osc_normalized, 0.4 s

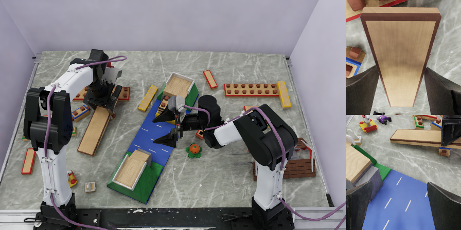R 279 32 114, -3 100 -8, 100 3 0, 78. L 406 232 53, 19 -8 -98, -33 -94 1, 64. Camera -189 9 974, 52 -4 -85, -2 -100 3

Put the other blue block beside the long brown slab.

[0.000, 0.000, 0.000, 0.000, 0.000, 0.000, -0.79, -0.004, -0.002, 0.000, -0.002, 0.006, 0.001, -1.00]
